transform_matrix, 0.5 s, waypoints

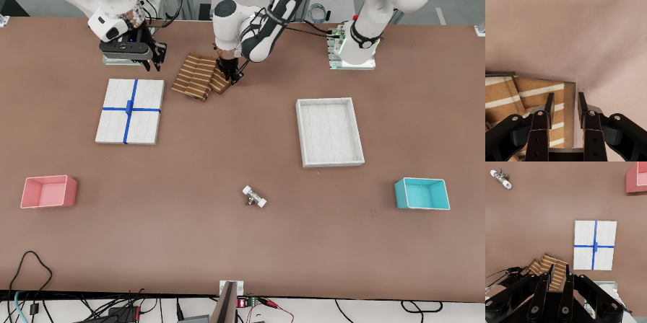R 308 -263 282, 0 0 -100, -2 -100 0, 29. L 159 -33 19, 0 0 -100, 65 76 0, 30. Camera 837 30 933, -31 0 -95, -2 100 0
right matrix: 1.000 -0.017 0.002 0.308 -0.017 -1.000 0.002 -0.263 0.002 -0.002 -1.000 0.282; gripper: 0.029
left matrix: -0.757 0.653 0.001 0.159 0.653 0.757 -0.002 -0.033 -0.002 -0.001 -1.000 0.019; gripper: 0.030

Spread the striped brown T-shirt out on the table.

right matrix: 1.000 -0.013 -0.005 0.309 -0.013 -1.000 -0.003 -0.264 -0.004 0.003 -1.000 0.282; gripper: 0.030
left matrix: -0.757 0.653 -0.001 0.158 0.653 0.757 -0.001 -0.031 0.000 -0.002 -1.000 0.020
